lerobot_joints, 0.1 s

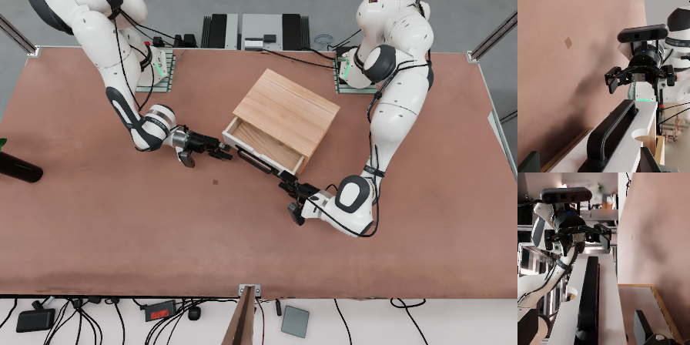R joints 18 31 8 -132 131 105 -81, 477 -80 153, 31 95 -1, -1 -1 -100, 87. L joints -6 66 -21 -54 -41 89 30, 579 97 167, -58 -71 -40, -25 -31 92, 88. Camera 858 24 1052, -32 0 -95, 0 100 1
{"right_j1.pos": 17.7, "right_j2.pos": 31.2, "right_j3.pos": 8.2, "right_j4.pos": -132.1, "right_j5.pos": 131.0, "right_j6.pos": 104.8, "right_j7.pos": -80.9, "right_grip.pos": 98, "left_j1.pos": -5.7, "left_j2.pos": 66.2, "left_j3.pos": -21.0, "left_j4.pos": -53.8, "left_j5.pos": -41.4, "left_j6.pos": 89.1, "left_j7.pos": 29.7, "left_grip.pos": 100}

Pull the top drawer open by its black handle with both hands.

{"right_j1.pos": 15.6, "right_j2.pos": 24.8, "right_j3.pos": 7.5, "right_j4.pos": -137.3, "right_j5.pos": 127.7, "right_j6.pos": 103.9, "right_j7.pos": -78.9, "right_grip.pos": 100, "left_j1.pos": -8.8, "left_j2.pos": 59.8, "left_j3.pos": -16.7, "left_j4.pos": -54.7, "left_j5.pos": -35.5, "left_j6.pos": 92.1, "left_j7.pos": 24.4, "left_grip.pos": 100}
